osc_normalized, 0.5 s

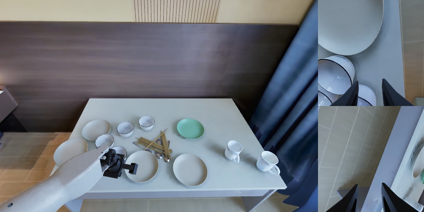R 191 -217 92, 58 30 -76, 67 35 65, 30. L 536 246 129, 24 -4 -97, -95 17 -25, 30. Base. Head 0 40. Camera 153 60 867, 76 -1 -65, 0 -100 1

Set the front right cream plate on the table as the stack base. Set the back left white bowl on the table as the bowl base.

[0.000, 0.000, 0.000, 0.000, 0.000, 0.000, 0.35, 0.000, 0.000, 0.000, 0.000, 0.000, 0.000, 0.31, 0.158, 0.003, 0.005, 0.000, 0.000]
